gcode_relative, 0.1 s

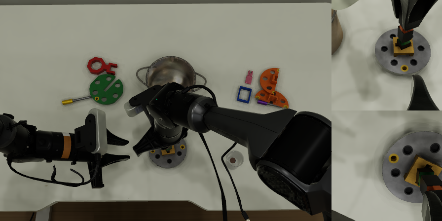R 251 1 85, 0 1 -100, 58 -82 -1, 16. L 218 100 99, 12 -81 -57, -99 -15 0, 27. Camera 6 -3 885, 37 1 -93, 3 -100 0

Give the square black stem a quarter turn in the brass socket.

T1 G91 G1 X0.0 Y0.0 Z0.0 A0.0 B0.0 C-4.1 S9.2
T2 G91 G1 X0.0 Y0.0 Z0.0 A0.0 B0.0 C0.0 S26.9
